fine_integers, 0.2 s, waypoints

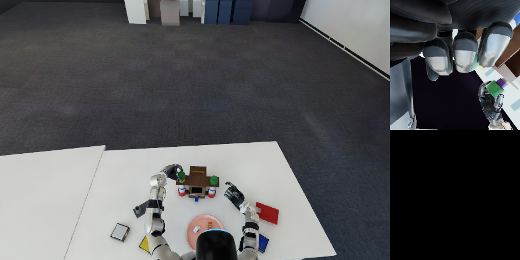R 352 -132 197, -12 57 82, -89 -43 17, 48, tips -16 -67 127, -16 -128 125, -1 -82 78, 13 -84 73, 29 -89 66. L 428 106 188, -5 -80 -59, 100 -7 0, 38, tips 19 65 135, 18 116 134, 20 80 82, 32 83 74, 44 86 63. Camera -127 66 1125, 68 -3 -73, -1 -100 3
35183,-13244,19748,-4964,5463,19979,4789,-1639,-6653,12679,-1578,-12831,12501,-126,-8219,7772,1312,-8435,7330,2852,-8853,6636,42781,10566,18823,17234,16115,-8727,3810,1899,6477,13477,1757,11600,13360,1952,8005,8245,3217,8262,7450,4427,8555,6307

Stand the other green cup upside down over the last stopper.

35167,-13245,19768,-4963,5457,19990,5237,-1630,-6677,12676,-1575,-12821,12501,-125,-8217,7779,1312,-8435,7330,2852,-8852,6636,42779,10489,17820,17187,16096,-8886,0,1897,6464,13480,1758,11598,13360,1953,8005,8247,3215,8264,7445,4428,8554,6308
